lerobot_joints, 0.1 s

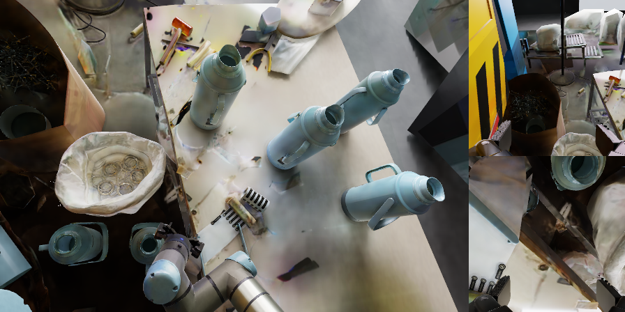R joints 120 -96 138 -146 -114 56, 336 -89 671, 39 -23 -89, 49 87 -2, 87. L joints -69 -110 33 43 -84 12, 265 240 1274, 81 20 -55, 17 -98 -10, 87. Camera 296 1 1579, 30 -29 -91, -8 -96 27
{"right_j1.pos": 119.5, "right_j2.pos": -96.2, "right_j3.pos": 137.7, "right_j4.pos": -145.7, "right_j5.pos": -113.6, "right_j6.pos": 56.3, "right_grip.pos": 100, "left_j1.pos": -68.8, "left_j2.pos": -110.2, "left_j3.pos": 33.3, "left_j4.pos": 42.8, "left_j5.pos": -84.1, "left_j6.pos": 11.6, "left_grip.pos": 99}

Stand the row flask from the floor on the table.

{"right_j1.pos": 125.7, "right_j2.pos": -82.0, "right_j3.pos": 136.9, "right_j4.pos": -153.3, "right_j5.pos": -116.6, "right_j6.pos": 70.6, "right_grip.pos": 100, "left_j1.pos": -68.8, "left_j2.pos": -110.2, "left_j3.pos": 33.3, "left_j4.pos": 42.8, "left_j5.pos": -84.1, "left_j6.pos": 11.6, "left_grip.pos": 99}
